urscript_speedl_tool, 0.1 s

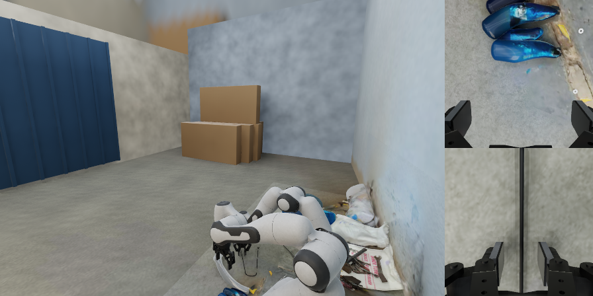R 145 1088 1374, 1 100 0, 100 -1 6, 30. L 6 801 940, 1 100 -1, 64 -1 -77, 85. Camera 1116, 0 21 98, 100 0 0

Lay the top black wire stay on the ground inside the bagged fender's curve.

speedl(in_tool([-0.002, 0.001, -0.192, 0.00, 0.00, 0.00]), a=5) # right
rq_move(106) # right
speedl(in_tool([0.000, 0.000, 0.000, 0.00, 0.00, 0.00]), a=5) # left
rq_move(0) # left
